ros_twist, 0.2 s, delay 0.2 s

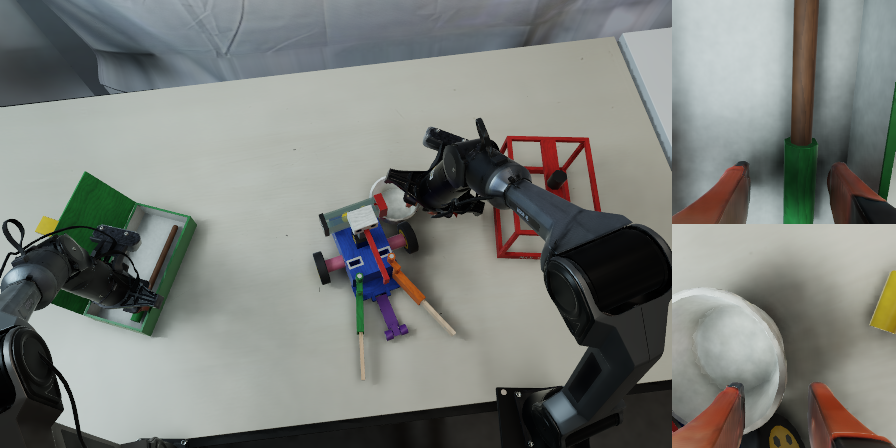R 367 -170 63, 20 16 -97, -40 -89 -22, 25. L 272 339 27, 1 -11 -99, -39 -92 9, 37. Camera 9 -5 867, 39 -1 -92, -12 -99 -4

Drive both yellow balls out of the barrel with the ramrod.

right_twist: {linear: {x: 0.000, y: 0.000, z: 0.000}, angular: {x: 0.00, y: 0.00, z: 0.00}}
right_gripper: {position: 0.026}
left_twist: {linear: {x: 0.001, y: 0.002, z: -0.001}, angular: {x: 0.00, y: 0.00, z: 0.00}}
left_gripper: {position: 0.036}
